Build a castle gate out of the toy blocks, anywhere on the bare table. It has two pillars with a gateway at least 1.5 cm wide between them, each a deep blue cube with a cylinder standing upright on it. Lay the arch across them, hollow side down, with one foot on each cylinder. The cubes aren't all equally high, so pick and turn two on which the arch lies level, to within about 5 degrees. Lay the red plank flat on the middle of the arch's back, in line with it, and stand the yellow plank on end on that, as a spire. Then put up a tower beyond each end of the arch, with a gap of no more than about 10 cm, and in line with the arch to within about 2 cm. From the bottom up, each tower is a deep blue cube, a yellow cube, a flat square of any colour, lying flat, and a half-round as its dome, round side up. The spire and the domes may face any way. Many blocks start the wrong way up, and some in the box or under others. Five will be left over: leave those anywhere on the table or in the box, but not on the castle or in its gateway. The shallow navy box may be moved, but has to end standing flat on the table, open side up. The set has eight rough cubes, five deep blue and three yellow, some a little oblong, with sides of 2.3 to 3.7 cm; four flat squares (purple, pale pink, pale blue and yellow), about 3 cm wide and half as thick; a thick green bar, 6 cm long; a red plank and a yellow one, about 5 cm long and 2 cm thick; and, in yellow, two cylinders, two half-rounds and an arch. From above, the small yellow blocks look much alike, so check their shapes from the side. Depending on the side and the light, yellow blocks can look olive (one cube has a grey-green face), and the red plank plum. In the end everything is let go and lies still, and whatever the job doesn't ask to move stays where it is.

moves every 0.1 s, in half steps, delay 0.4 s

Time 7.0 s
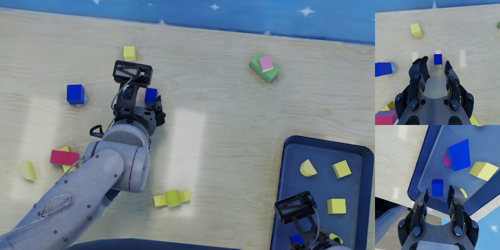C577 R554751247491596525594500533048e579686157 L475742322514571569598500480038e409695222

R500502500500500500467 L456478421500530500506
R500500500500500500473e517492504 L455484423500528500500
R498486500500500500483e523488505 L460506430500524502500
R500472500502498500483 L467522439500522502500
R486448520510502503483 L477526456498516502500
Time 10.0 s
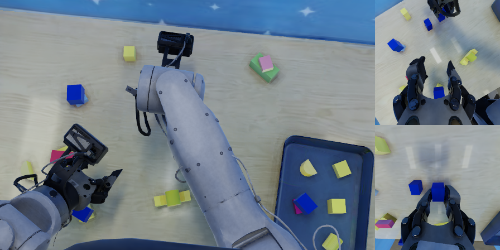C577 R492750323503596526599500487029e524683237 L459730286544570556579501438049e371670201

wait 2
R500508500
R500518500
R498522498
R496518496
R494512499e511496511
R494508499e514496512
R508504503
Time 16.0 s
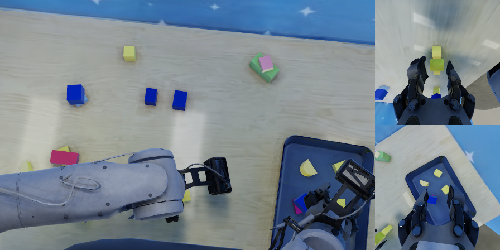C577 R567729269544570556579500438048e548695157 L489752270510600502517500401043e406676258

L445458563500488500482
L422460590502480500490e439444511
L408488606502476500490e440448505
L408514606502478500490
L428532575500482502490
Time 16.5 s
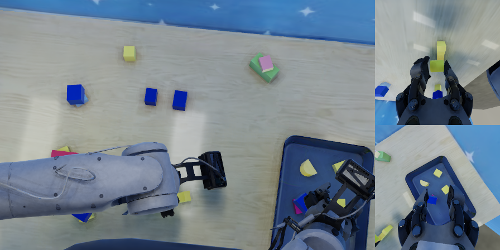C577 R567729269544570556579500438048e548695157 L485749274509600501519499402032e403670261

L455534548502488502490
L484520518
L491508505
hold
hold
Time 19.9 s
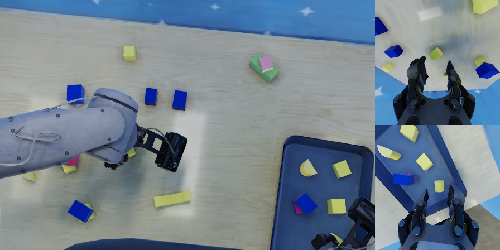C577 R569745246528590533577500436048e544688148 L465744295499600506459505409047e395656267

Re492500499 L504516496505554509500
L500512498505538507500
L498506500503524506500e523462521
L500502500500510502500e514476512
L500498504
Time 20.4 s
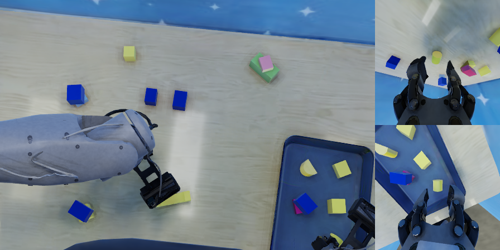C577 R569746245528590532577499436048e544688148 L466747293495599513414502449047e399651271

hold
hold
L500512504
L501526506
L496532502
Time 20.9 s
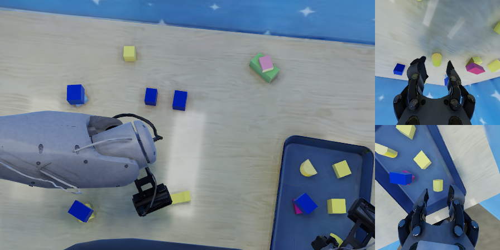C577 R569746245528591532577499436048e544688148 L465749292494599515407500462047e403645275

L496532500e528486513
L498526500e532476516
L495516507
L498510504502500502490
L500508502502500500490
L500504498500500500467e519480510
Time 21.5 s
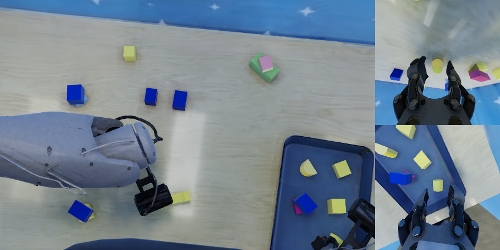C577 R569746245528591532577499436048e544688148 L466755293495599514407501462047e406645276

L498502500500500500472e519478510
L498496504500502502483
L498500500500500500483
L500498500500500500483
L500498500
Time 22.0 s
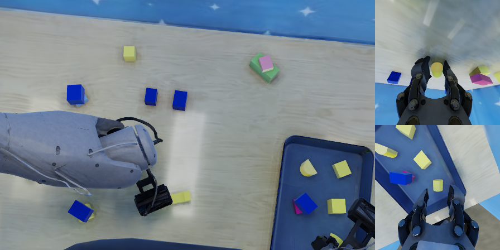C577 R569746245528591532577499436048e544688148 L465757293494599515407500462028e410643278

hold
L504488504497496494490
L509476507497492488490e499462506
L518454518491480475490e476448501
L521438526486474467490
L529444537483464456490
L537454540480460448490
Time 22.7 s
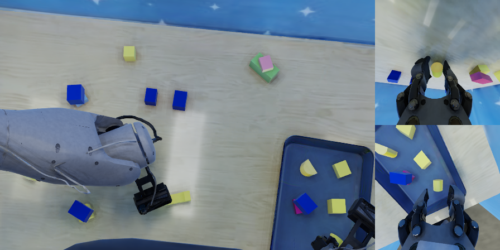C577 R569746245528591532577499436048e544688148 L466756294496599514408502461028e409640278

L531468543478458446490
L531476543478456446490
L531484539478456446490
L533488538478456446490
L531490539476458446490
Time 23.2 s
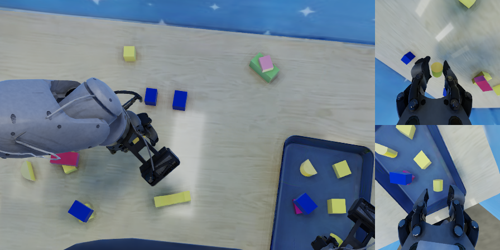C577 R569746245528591532577499436048e544688148 L474743300531595502428525435028e398634275

L531490539476458446490e485564474
L529494541476458446490e493572473
L531498537476456446490
L531504537476456446490
L534506534476460446490
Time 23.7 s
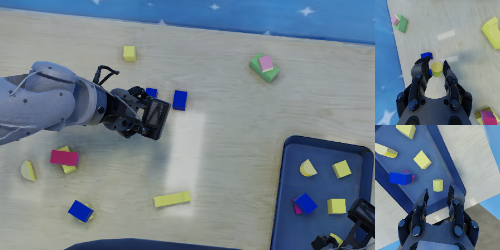C577 R569746245528591532577499436048e544688148 L484738310572569504474533409028e391644269

L528512531478464454490
L525510527483468460490
L518508518489478471490
L511508511492486483490
L503502508497492492490
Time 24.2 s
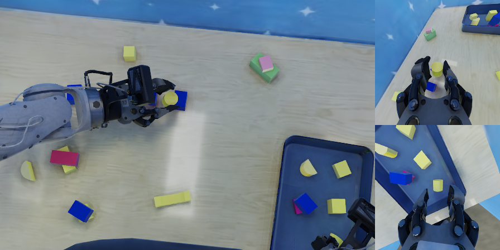C577 R569746245528591532577499436048e544688148 L492736321592531525522514403028e394660263

hold
hold
hold
L502508502
L502518502
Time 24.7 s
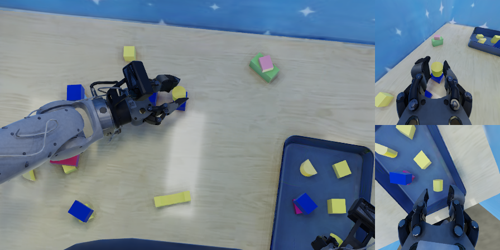C577 R569746245528591532577499436048e544688148 L495738324591517537537501407028e400670260

L502524500
L502522500
L502518498
L502512498
L500508498
L500506498
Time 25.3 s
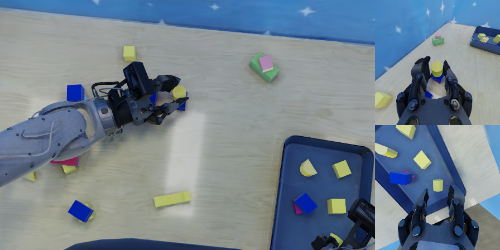C577 R569746245528591532577499436048e544688148 L496740325591516537538501407028e402671260

L500504496500502500517
L502504496500502500517
L500504498500500500514
hold
hold
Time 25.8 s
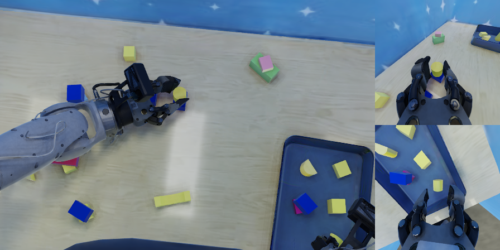C577 R569746245528591532577499436048e544688148 L496742325591516537538501407029e404673260

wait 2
R502514502 L489492495498496504500
R504528504 L477484489495492511500
R504534504 L449464478487482524500
R504534504 L430446470482474534500
R502526504 L423444461474468539510
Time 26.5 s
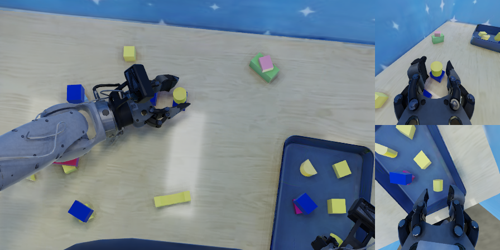C577 R569746245528591532577499436048e544688148 L495743324591517538538501407044e402671259

R502520504 L426454456467462544510
R502512504502500502490 L434468455463462543516
R502508502502500502490 L441474459461462541511e475468489
R502504500500500500468 L441482463456462537516e492480501
R500502498498500500473 L443482462454460534510
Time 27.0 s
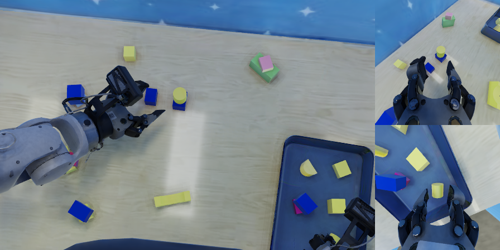C577 R570753246528591532577499436048e543689149 L479737318570550551558501419050e381657255

R498500500500500500483 L441484465451460532515
R498500500500500500484 L446482466449462528511
R498484500500500500484 L444482470446462524516
R498468500500500500484 L438484473446460520511
R486438516502492498490 L438486473446458516515e514494516
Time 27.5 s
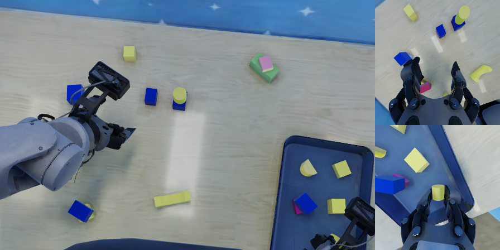C577 R571755247527591533577500436029e543689150 L460735307525588539584500446073e376648254

R471420526502482500490 L436488471443458515510e514496514
R446430551504466500490 L438490469440456507508
R429450567504456498490 L436490469440456505500
R411476579502448500490 L442492473448462500500
R404490588502442500490 L451492476453468497500
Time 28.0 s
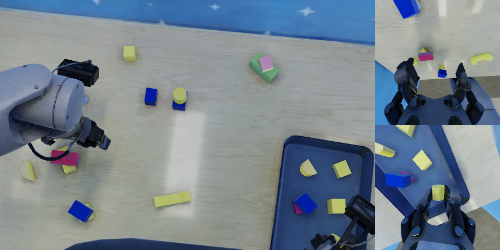C577 R568747247526591532579499439029e545690151 L443732296499600493598500479096e380645261

R401500586502442500490e510538583 L466496484468478498500e513466521
R401502586502442500490e502534588 L471496495482486502500
R397516587502444502490 L490496499494494501500
R402526588502444500490 L496498500
R414538577502450500490
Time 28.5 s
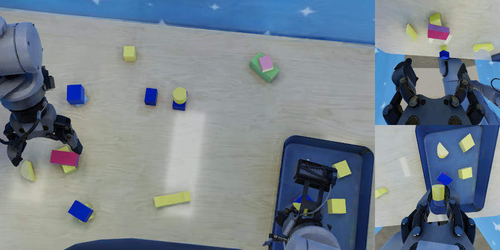C577 R548739264510591541598500478029e552697163 L430730288508585448599498512102e383643263

R425542567502456500490 Le507476511
R449534544500470498490 Le510470513
R467522530502482500490 L496498500
R484508516502492500490
R496504504
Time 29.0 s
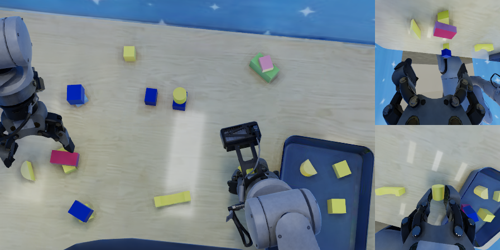C577 R524746284488590541596500526029e553703184 L428730287510582444599499517102e384639265

hold
hold
hold
hold
hold
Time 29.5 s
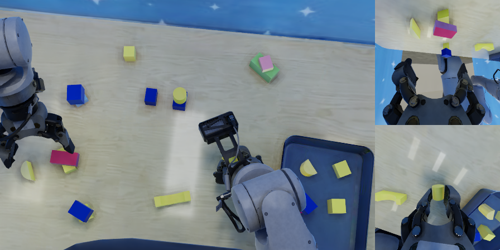C577 R519750289484590540593500537029e553703191 L428730287510582444599500517102e385637266

hold
R498510500
R498518498
R498522496
R500522496
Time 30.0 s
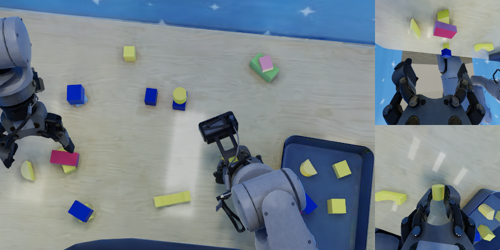C577 R519750289484590540593500537029e553703191 L428730287510583444599500517102e385636267

R500518498
R502512498
R500506498
R500504498
R500504498500500500518
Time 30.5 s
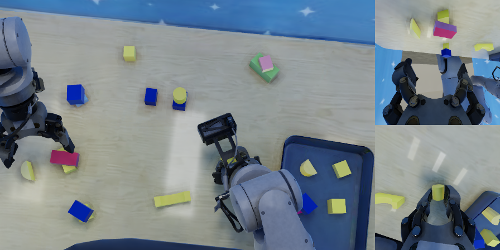C577 R518754289484590540593500537029e553703190 L428730287510583444599500517102e385636267

R500504498500500500518
R502502498500500500514
R502502498
hold
hold
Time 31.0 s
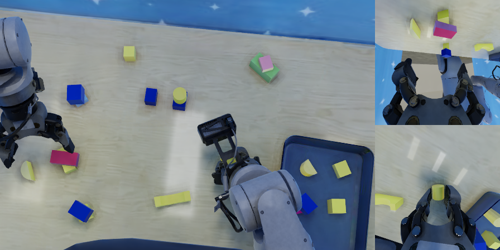C577 R518755289484590540593499537037e553703190 L428730287510583444599500517102e385636267

hold
R500492500492500497500
R500482500483500494500
R495462511466500488500
R494450515452500482500
R524458535450494466500
R548476529437498457505e567276778
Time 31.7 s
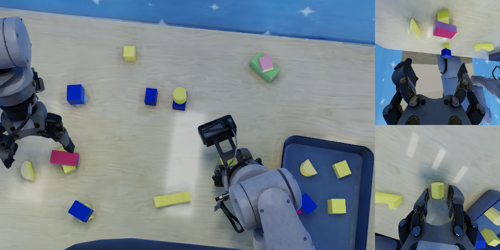C577 R519755288486593535593499537045e555702195 L428730287510583444599500517102e385636267

R564484533444504456500e509308710
R570480546461508460500e475346648
R550478550487506475500e477412575
R518488530501502490500
R500498504
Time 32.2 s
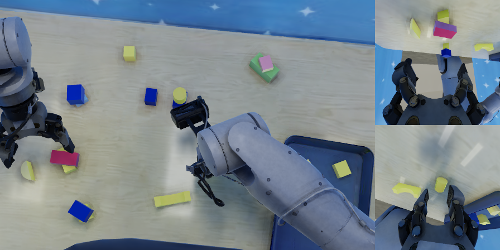C577 R510750286493600496591508541048e572684235 L428730287510583444599500517102e385636267

hold
hold
hold
R492482499500504500500
R484466498500510500500
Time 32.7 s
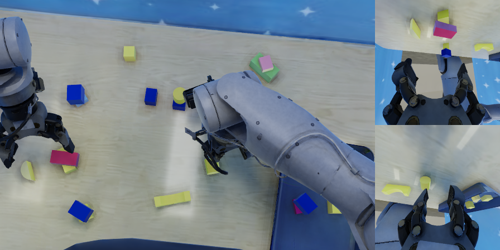C577 R518747292506599484593500537049e570667251 L428730287510583444599500517102e385636267

R468474498502520500500
R459490497502528500500
R463516494500520502500e479494511
R473534497500514502500e479496509
R496524502502506496500
R498506500
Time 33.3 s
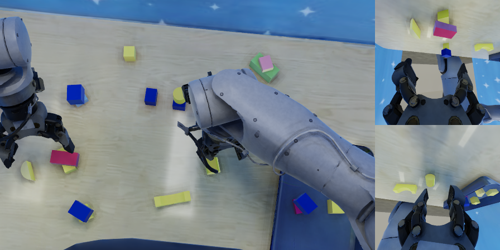C577 R514743291505599484597499526049e569664253 L428730287510583444599500517102e385636267

hold
hold
hold
hold
R500514498
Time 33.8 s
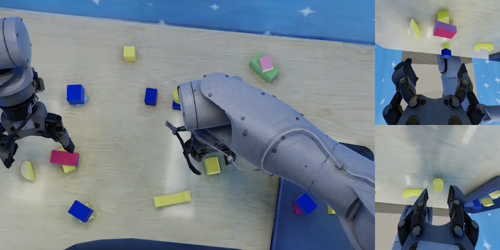C577 R509747290503599484598500518049e565664254 L428730287510583444599500517102e385636267

R500530496
R499538494
R499536494498498500500e490500503
R500528496e491494505
R504520502
R502512502500500500488
R500510498500500502488
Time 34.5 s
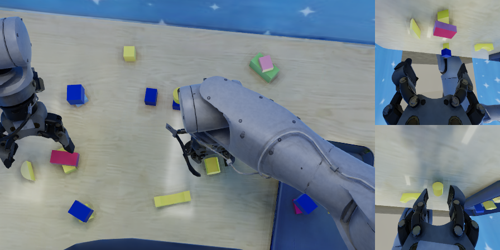C577 R509752290503599484598500518049e564666253 L428730287510583444599500517102e385636267

R500506498500500500466
R500502498500500500472e499490506
R500500500500500500483e501490506
R502500502500498500485
R500500500500500500485
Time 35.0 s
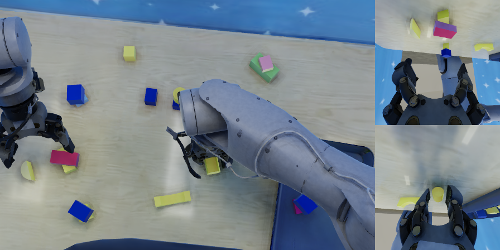C577 R509756290503599484598500518034e563666254 L428730287510583444599500517102e385636267

R500502498500500500485
hold
R500500500
R495482507506500501490
R489464513514500502490
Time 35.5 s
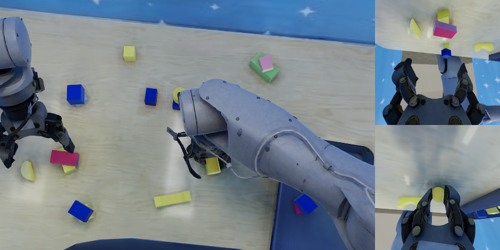C577 R509756290503599484598500518028e563665254 L428730287510583444599500517102e385636267

R477432531533502506490
R469410544547502509490e548466500
R456414554560500511490e541500485
R453430560570500510490
R443458549568502514490
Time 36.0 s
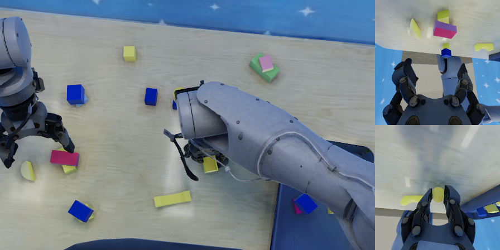C577 R507751291502600492598499518028e565665254 L428730287510583444599500517102e385636267

R438472554575506517490e464654385
R434476558583508518490e452638381
R431486548579506519490e438614382
R434512534564502517490
R444526541562502513490
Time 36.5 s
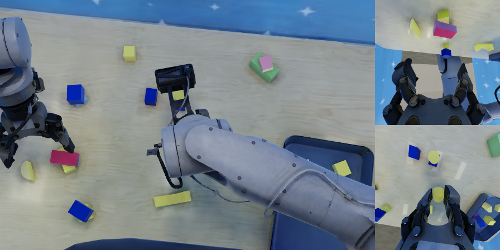C577 R497735307496590544598496518028e569674245 L428730287510583444599500517102e385636267

R454540538556504510490e397546413
R460546533549504508490e386528435
R472548517529504509490
R483538510515504504490
R491514507506502501490
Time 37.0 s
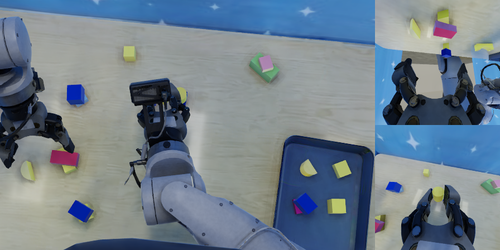C577 R482731323488538592599498514028e554697222 L428730287510583444599500517102e385636267

R496506502
hold
hold
hold
R500510498
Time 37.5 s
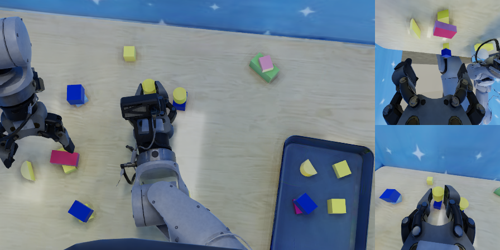C577 R477738327488517598599500512028e538699215 L428730287510583444599500517102e385636267

R500522496
R499526494500500502490
R499526494
R500520496
R500514498
R500508498
R500504500
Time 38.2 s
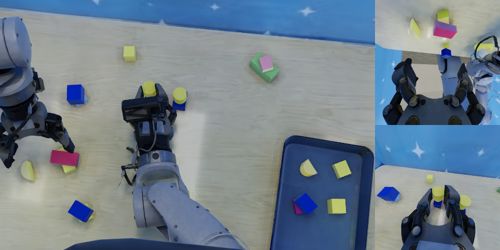C577 R477741327488516598599500512027e536699214 L428730287510583444599500517102e385636267

R500502500500500500519
R500502500500500500519
R500500500500500500515
hold
hold
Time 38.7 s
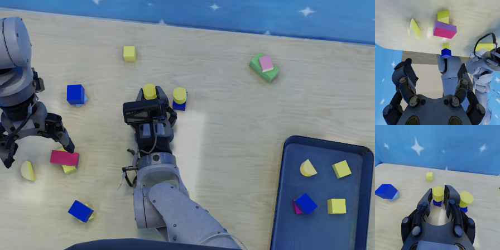C577 R477743326488517598599500512029e535699214 L428730287510583444599500517102e385636267

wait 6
R501492494
R501484488
R509468471496490498500
R517456458492480499500 Le511480511
R533454454485464496500 Le514476512
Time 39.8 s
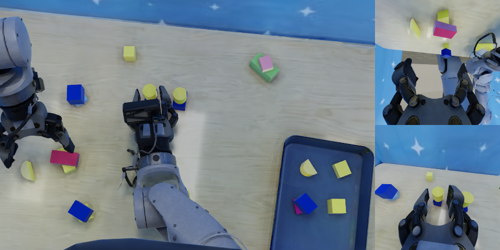C577 R477743326488517598599501512045e537699214 L428730287510583444599500517102e385636267

R539464455479452492500 L494498503
R554472465480444486500
R557480471480440482500
R564484476479440478500e612446525
R564480482481440476500e586444532 Le514478512
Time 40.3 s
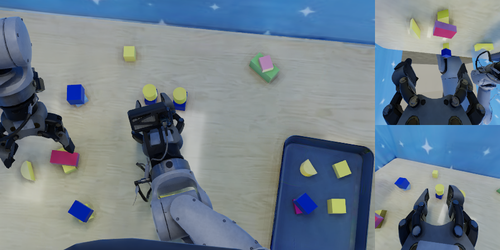C577 R479735317470527591595502531045e555700211 L428730287509583445599500516102e386633268

R565482484485442476500 Le516476512
R563482485487442473500 L496500502
R563488485488440469500 L512504499
R559488485492440469500 L525508493
R557492485496442468500 L555516487
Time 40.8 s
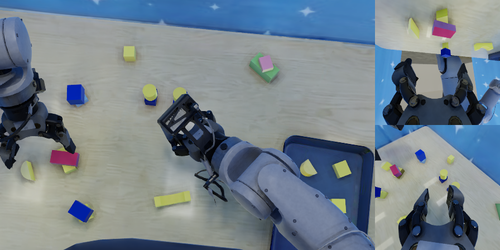C577 R489731308433551554563502577045e583689217 L428730287510582444599499517102e387632269

R554492484498440468500 L578522479e541506523
R550492482500440468500 L603528470e554516530
R546492482504440469500 L613534469
R546494480508440469500 L623536465
R570498478511432460500e473248610 L623536465
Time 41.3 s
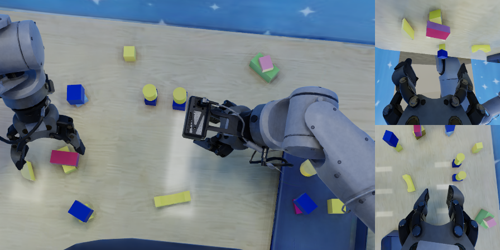C577 R502729300432573508512501599045e590674231 L435732286510583445598500517102e391633271

R590500477517426456500e450270586 L619536468
R602496476521420453500e439304562 L619536468
R604494478525420455500e455358529 L605534471
R578490479526430465500 L592530475
R549494472524436479500 L561522485
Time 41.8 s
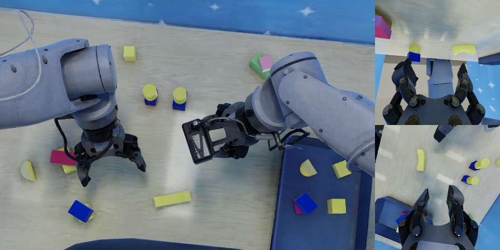C577 R507728293450585482464498593045e589648249 L464740279510583445599500517102e406641276

R545498469524438483500 L539514489
R549500470527440487500e496430486 L514508498e529484507
R547500468527438489500e492424483 L504504502e523474509
R555500469529436489500 L491504509
R551502468530438494500 L493502507
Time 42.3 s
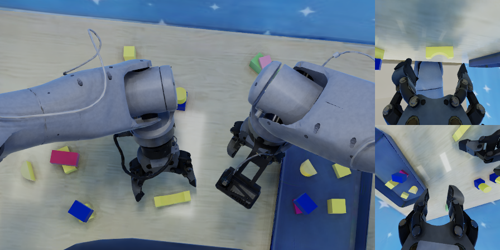C577 R526728287490598485414499552045e582620255 L487747273510582444599499517102e422650278

R550504466530440498500 L496502504
R550502466528440501500 L496502504e517476508
R550502464527440505500 L496502502e519474508
R552502466527442509500 L493502507
R549504468522450512500
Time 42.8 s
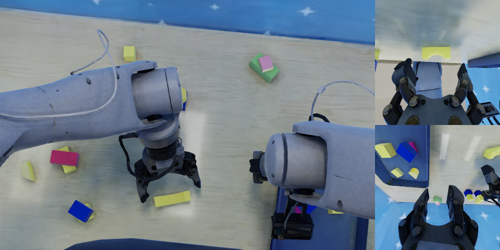C577 R536728281499599511400499496045e584607249 L488747272510582444599499517102e425648278

R545504471517458510500
R534502482513472507500 Le517480504
R525502487506486503500e484484504 Le519476506
R512500497502494502500e479486511 L495500505
R510502499
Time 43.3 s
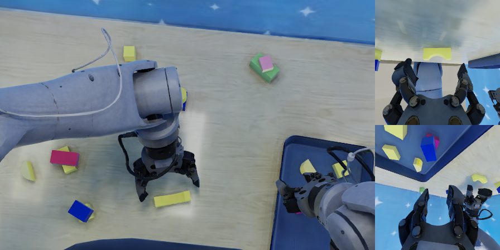C577 R546729273479593530417499445045e592600240 L488748273509583444599500516102e427645279

R504500502
hold
hold
hold
hold
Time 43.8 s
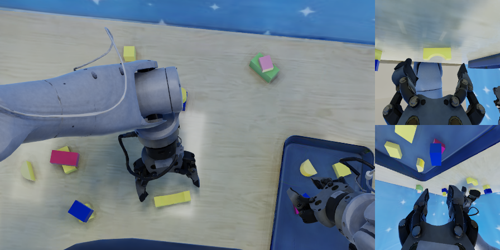C577 R550729271473591532423500436045e591598239 L488748273509583444599500516102e429643280

hold
hold
L502514496
L503526492
L501532490
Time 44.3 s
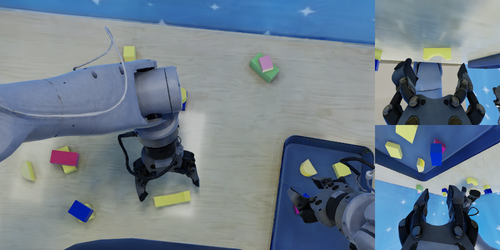C577 R550729271473591532423500436045e591598239 L488748273510583444599500517102e429643280

L501532490
L499526494
L499520494e516504498
L498512498500498500488e516496500
L496508500500500502488
L496504504500500502460
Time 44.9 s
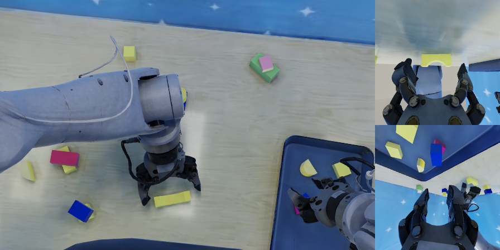C577 R550729271473591532423500436045e591598239 L488753271510582444599499517102e431646279

L500500502500500500466
L498500500500500500478
L498500500500500500479
L498492502506502497479
L499484506512506497479e491466509
